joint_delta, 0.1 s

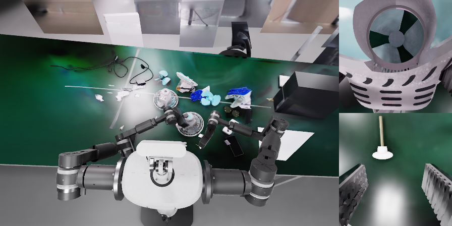R joints -35 57 15 -109 60 94 16, 354 -265 69, 0 1 -100, 82 -57 0, 51. L joints -120 -110 153 -76 -17 76 -4, 516 -124 102, 21 -45 -87, -91 -42 -1, 80. Camera -164 -32 1336, 52 2 -86, 4 -100 0

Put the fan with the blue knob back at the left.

R500500500500500500500501 L500500500500500499500461
